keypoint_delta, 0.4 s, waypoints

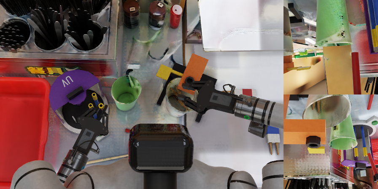R 112 918 324, -87 34 36, -38 0 -92, 25. L -108 984 302, 41 1 91, -91 -11 40, 11. Camera 1220, 0 95 33, 100 0 0

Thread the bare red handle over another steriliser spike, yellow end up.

R500500500502500504498500496 L472494477464522506447517523
